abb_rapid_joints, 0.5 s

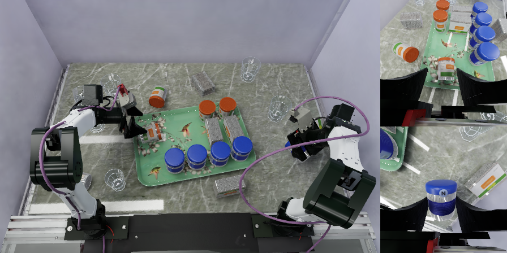R joints -30 78 53 -48 -25 -61, 251 -397 86, 42 25 -87, 57 -82 4, 68. L joints 1 98 57 -18 66 53, 354 174 108, 24 -90 -36, -96 -28 6, 79. Camera -180 23 962, 51 -2 -86, -2 -100 2
T_ROB_R: MoveAbsJ [-29.9,78.5,52.6,-48.2,-25.1,-61.4], vmax, fine, tool0;
T_ROB_R: g_MoveTo 67.9;
T_ROB_L: MoveAbsJ [1.1,97.7,57.1,-18.3,66.3,53.0], vmax, fine, tool0;
T_ROB_L: g_MoveTo 78.7;

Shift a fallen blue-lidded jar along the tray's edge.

T_ROB_R: MoveAbsJ [-31.6,79.8,49.0,-48.3,-28.4,-69.7], vmax, fine, tool0;
T_ROB_R: g_MoveTo 27.0;
T_ROB_L: MoveAbsJ [-12.0,99.1,76.9,-45.0,39.4,52.7], vmax, fine, tool0;
T_ROB_L: g_MoveTo 86.4;
